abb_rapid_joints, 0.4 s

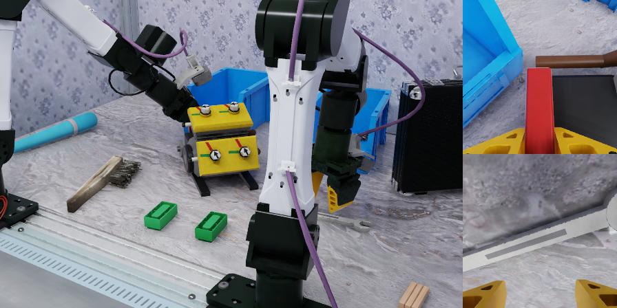R joints 8 97 60 -57 -5 24, 263 -252 45, -8 7 -99, -28 -96 -5, 45. L joints -20 101 56 2 18 16, 417 111 86, 55 -51 -65, -68 -73 0, 16. Camera -575 -594 513, 78 49 -39, 53 -85 -1
T_ROB_R: MoveAbsJ [8.1,96.6,60.0,-56.6,-4.9,24.5], vmax, fine, tool0;
T_ROB_R: g_MoveTo 45.4;
T_ROB_L: MoveAbsJ [-20.1,101.4,56.3,2.4,18.0,16.5], vmax, fine, tool0;
T_ROB_L: g_MoveTo 16.1;

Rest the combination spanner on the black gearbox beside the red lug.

T_ROB_R: MoveAbsJ [15.5,95.0,62.4,-57.3,-1.6,-35.9], vmax, fine, tool0;
T_ROB_R: g_MoveTo 45.8;
T_ROB_L: g_MoveTo 0.0;
